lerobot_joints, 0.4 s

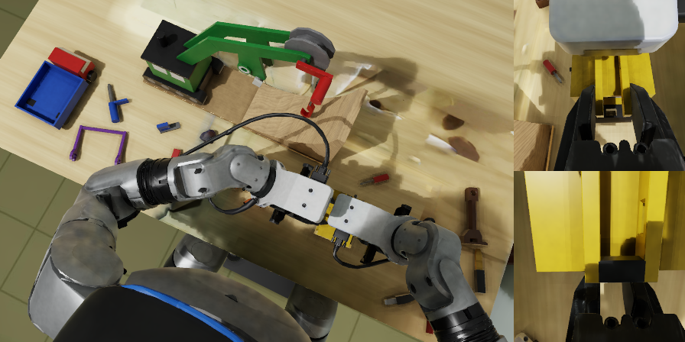R joints -29 -60 48 -19 4 34 55, 227 -142 36, 8 33 -94, 100 3 10, 18. L joints -30 30 -45 -23 -15 44 -39, 217 -71 90, 9 -83 -54, -99 -5 -9, 28. Camera 107 -5 712, 19 9 -98, 43 -90 0
{"right_j1.pos": -28.5, "right_j2.pos": -59.8, "right_j3.pos": 48.1, "right_j4.pos": -18.8, "right_j5.pos": 3.6, "right_j6.pos": 34.0, "right_j7.pos": 54.6, "right_grip.pos": 21, "left_j1.pos": -30.2, "left_j2.pos": 30.4, "left_j3.pos": -44.9, "left_j4.pos": -22.6, "left_j5.pos": -15.4, "left_j6.pos": 44.3, "left_j7.pos": -39.1, "left_grip.pos": 33}

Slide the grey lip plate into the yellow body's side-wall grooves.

{"right_j1.pos": -28.2, "right_j2.pos": -60.3, "right_j3.pos": 47.5, "right_j4.pos": -17.5, "right_j5.pos": 4.5, "right_j6.pos": 31.1, "right_j7.pos": 54.9, "right_grip.pos": 21, "left_j1.pos": -30.2, "left_j2.pos": 30.3, "left_j3.pos": -44.9, "left_j4.pos": -22.6, "left_j5.pos": -15.4, "left_j6.pos": 43.8, "left_j7.pos": -39.1, "left_grip.pos": 21}
